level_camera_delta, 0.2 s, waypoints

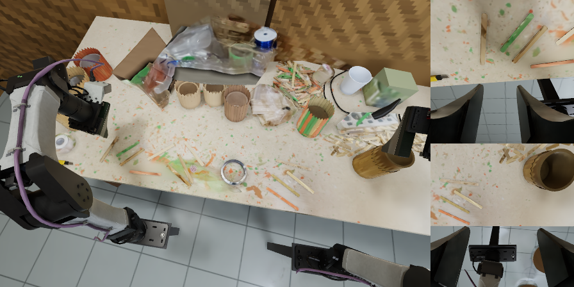R 443 437 171, 9 87 49, 98 -1 -18, 87. L -375 591 294, 7 98 21, 96 -1 -27, 42. Camera 747, 0 92 39, 100 0 0

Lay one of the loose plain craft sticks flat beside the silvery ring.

L482538499491507503490
